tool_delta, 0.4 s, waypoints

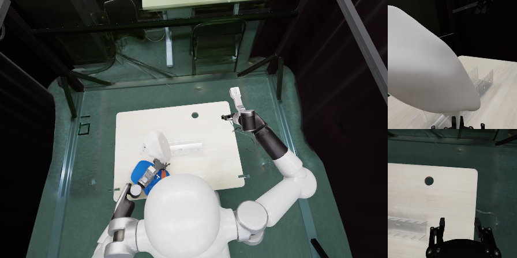R 178 996 471, -15 85 50, 98 4 21, 58. L -190 1198 286, 55 27 79, 78 17 -61, 6. Camera 1275, -1 93 37, 100 2 0

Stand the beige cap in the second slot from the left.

R500500500500500500501 L499499500500499500524
